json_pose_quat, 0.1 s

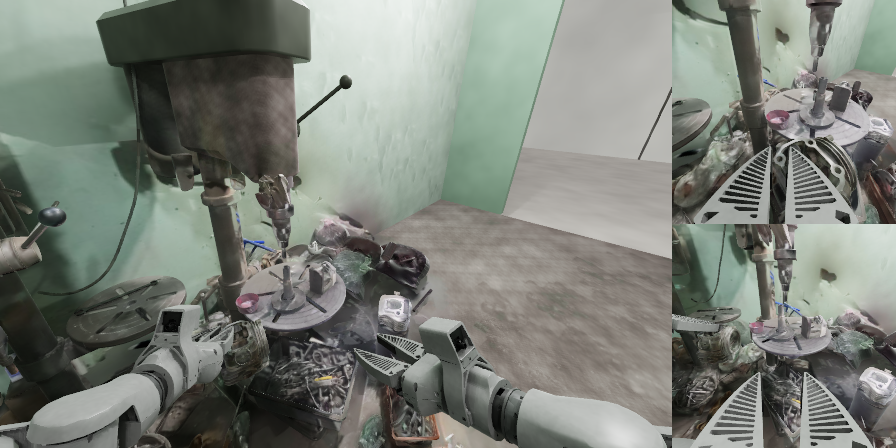R 407 -51 108, 72 55 -41, 60 -80 -1, 52. L 470 266 78, 87 -1 -49, -1 -100 0, 20. Base. Camera 28 25 546, 91 -1 -42, 0 -100 1
{"right": {"position": [0.407, -0.051, 0.108], "rotation": [0.178, -0.797, -0.265, -0.512], "gripper": 0.052}, "left": {"position": [0.470, 0.266, 0.078], "rotation": [0.003, 0.863, -0.007, 0.506], "gripper": 0.020}, "base": [0.000, 0.000, 0.000]}

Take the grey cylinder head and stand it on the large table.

{"right": {"position": [0.411, -0.043, 0.108], "rotation": [0.177, -0.798, -0.265, -0.511]}, "left": {"position": [0.471, 0.254, 0.075], "rotation": [0.008, 0.864, -0.013, 0.504], "gripper": 0.000}}
